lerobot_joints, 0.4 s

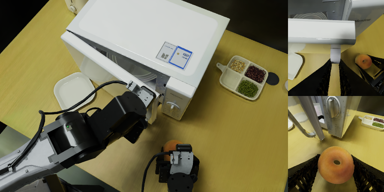R joints 41 71 20 19 12 8, 279 -40 81, 77 37 -52, 44 -90 1, 74. L joints -30 70 62 -44 -12 -16, 303 98 196, 62 -12 -78, -18 -98 1, 20. Camera 148 2 765, 34 17 -93, 46 -89 0
{"right_j1.pos": 41.3, "right_j2.pos": 70.7, "right_j3.pos": 19.6, "right_j4.pos": 19.1, "right_j5.pos": 12.4, "right_j6.pos": 7.8, "right_grip.pos": 79, "left_j1.pos": -29.8, "left_j2.pos": 70.2, "left_j3.pos": 62.3, "left_j4.pos": -44.3, "left_j5.pos": -11.8, "left_j6.pos": -16.1, "left_grip.pos": 21}

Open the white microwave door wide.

{"right_j1.pos": 41.3, "right_j2.pos": 70.7, "right_j3.pos": 19.6, "right_j4.pos": 19.1, "right_j5.pos": 12.4, "right_j6.pos": 7.8, "right_grip.pos": 77, "left_j1.pos": -24.8, "left_j2.pos": 55.0, "left_j3.pos": 54.8, "left_j4.pos": -52.8, "left_j5.pos": -0.7, "left_j6.pos": -0.2, "left_grip.pos": 0}
